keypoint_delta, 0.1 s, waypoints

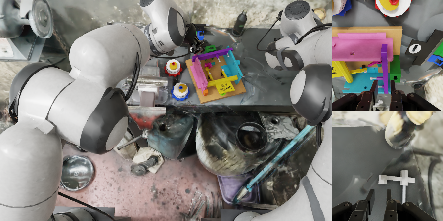R 554 839 659, 43 86 27, 89 -36 -29, 24. L 144 774 612, 54 83 15, -27 0 96, 24. Camera 922, 1 92 39, 100 -1 0

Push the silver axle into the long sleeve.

R497515510508499500513493493 L500500499502500498499501506
